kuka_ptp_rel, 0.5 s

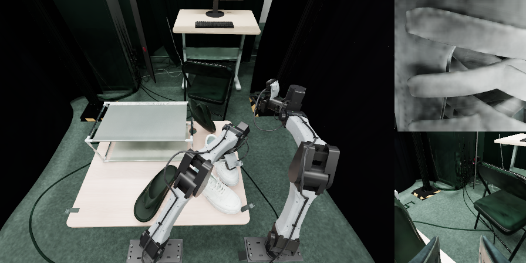R joints -12 121 102 4 -52 -12, 593 -224 283, 75 64 -16, 65 -76 -1, 35. L joints -41 140 125 -70 -19 110, 407 -58 62, 28 19 -94, -49 87 3, 83. Camera -52 65 816, 63 -1 -78, -2 -100 0

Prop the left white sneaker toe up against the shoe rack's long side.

R: GRIP(34.0)
L: PTP_REL {A1 -0.23, A2 -4.13, A3 5.76, A4 -5.61, A5 0.91, A6 -1.39}
L: GRIP(41.5)
